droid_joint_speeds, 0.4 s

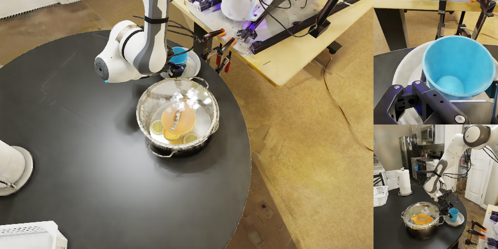R joints -7 41 9 -114 -3 101 5, 338 14 52, -82 0 -57, 0 100 0, 71. Camera 768 547 904, -29 -33 -90, -74 67 0

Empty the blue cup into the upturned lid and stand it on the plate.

[0.00, 0.00, 0.00, 0.00, 0.00, 0.00, 0.00, 0.65]
